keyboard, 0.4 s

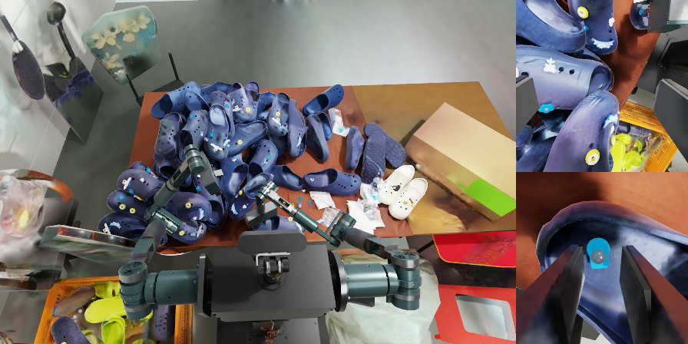R 0 1404 550, 1 100 0, 89 -1 45, 22. L -194 1109 605, 15 99 7, 40 0 -92, 78. Camera 1459, -1 86 52, 100 1 0

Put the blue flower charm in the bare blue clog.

R> d44 r51 w31 i3 e4 j1 x1
